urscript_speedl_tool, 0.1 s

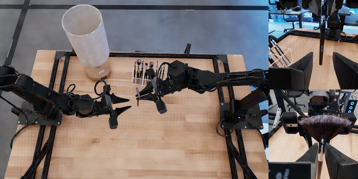R 25 757 322, -92 34 -21, -22 -1 97, 7. L -22 810 311, 96 17 23, 23 0 -97, 26. Camera 1025, 1 91 42, 100 -1 0

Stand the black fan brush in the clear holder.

speedl(in_tool([0.023, -0.004, -0.047, 0.00, 0.00, 0.00]), a=5) # right
rq_move(255) # right
speedl(in_tool([0.032, 0.001, -0.040, 0.00, 0.00, 0.00]), a=5) # left
rq_move(170) # left
